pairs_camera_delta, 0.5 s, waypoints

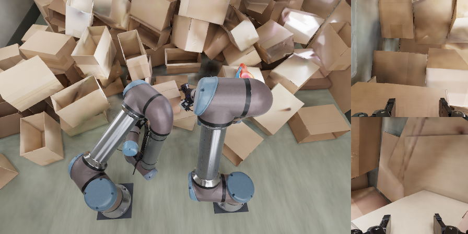R 38 -141 1176, -43 -12 89, 23 94 24, 60. L -240 -63 1134, -3 -75 66, -6 -65 -75, 60. Camera 1119, -1 -52 -86

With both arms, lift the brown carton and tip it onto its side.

R: position x=-5 y=+2 z=+0 rotation rx=-0.1 ry=+0.0 rz=+0.0 grip=+1 | L: position x=+4 y=-2 z=+0 rotation rx=+0.1 ry=+0.0 rz=-0.2 grip=-1
